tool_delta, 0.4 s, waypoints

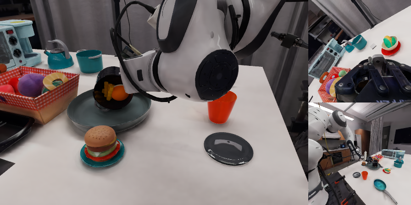R -60 190 547, -42 25 88, 73 67 16, 24. Camera 339, -1 50 87, 100 2 0

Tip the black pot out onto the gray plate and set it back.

R491496497518516498476
